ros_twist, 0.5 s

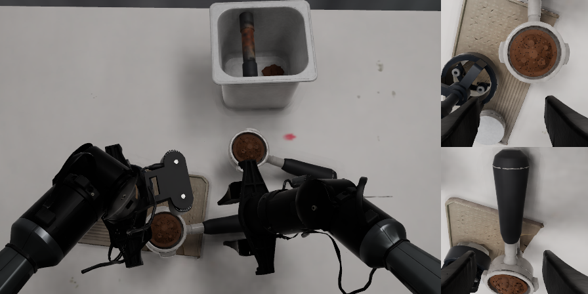R 271 -30 100, 8 52 -85, -98 -11 -16, 55. L 279 113 153, 9 -2 -100, -98 -19 -9, 54. Camera 100 -9 899, 35 -1 -94, -3 -100 0

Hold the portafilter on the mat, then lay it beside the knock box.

right_twist: {linear: {x: 0.012, y: 0.045, z: -0.072}, angular: {x: 0.04, y: -0.03, z: -0.01}}
right_gripper: {position: 0.054}
left_twist: {linear: {x: 0.000, y: 0.000, z: 0.000}, angular: {x: 0.00, y: 0.00, z: 0.00}}
left_gripper: {position: 0.054}
